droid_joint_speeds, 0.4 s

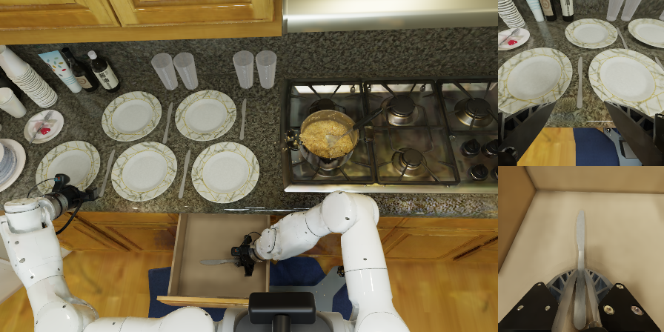R joints 4 -93 -56 -95 93 0 -3, 281 162 -173, -1 56 -83, 100 2 0, 11. L joints 24 -3 -30 -56 -50 42 -50, 480 655 97, 64 -3 -77, -4 -100 0, 83. Camera 0 6 1144, 46 7 -88, 0 -100 -8

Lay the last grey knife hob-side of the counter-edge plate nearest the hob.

[0.08, 0.03, 0.03, -0.08, 0.03, 0.02, 0.00, 1.00, 0.00, 0.00, 0.00, 0.00, 0.00, 0.00, 0.00, 0.00]
